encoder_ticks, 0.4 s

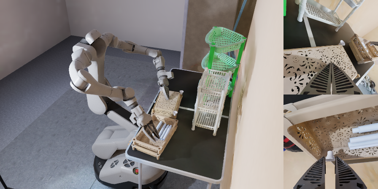R joints 32 -66 -154 -131 -62 -21 60, 565 -326 110, 67 -23 -70, 32 95 0, 30. L joints 88 60 2 -104 -82 55 -16, 502 188 65, 43 -67 -60, -36 -74 56, 0. Camera 886 -1462 1253, -28 77 -56, 94 34 0
2414,1292,297,552,1347,1805,2731,30,3047,2734,2068,860,1115,2671,1863,0

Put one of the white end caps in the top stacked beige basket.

2368,1311,302,574,1336,1775,2716,24,3047,2736,2072,863,1118,2676,1875,0
